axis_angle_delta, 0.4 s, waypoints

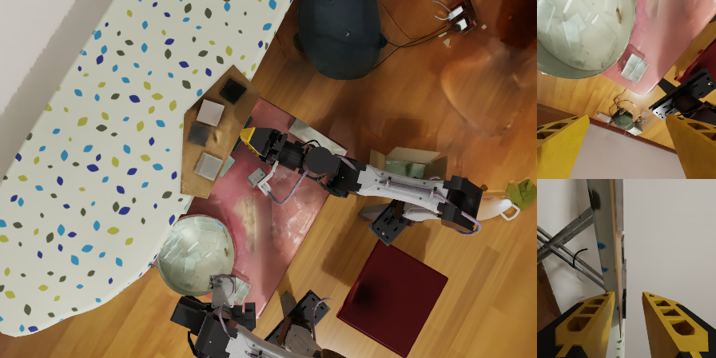R 436 -32 339, 94 33 1, -1 0 100, 33. L 187 307 166, -2 0 -100, -71 -71 2, 93. Camera 272 81 1304, 6 -8 -99, -72 -69 1

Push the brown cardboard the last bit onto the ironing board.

right position: -1.1 0.3 -0.9; rotation: 0.92 0.38 -0.03 19.2; gripper: 3.4
left position: 0.0 0.0 0.0; gripper: 9.3
